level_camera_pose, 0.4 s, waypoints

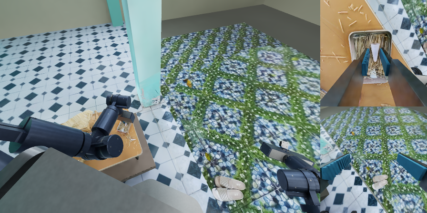R 586 692 289, 28 68 68, 92 1 -38, 92. L -235 837 511, 4 98 17, 97 0 -26, 20. Base. Head 22 52. Camera 860, 1 79 62, 100 -1 0
R646673322528568568592501462092 L441709378504598517597500474020 B500500500 E500500

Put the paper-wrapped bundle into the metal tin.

R646673322527568568592501462092 L441706378505599517597500474019 E498499
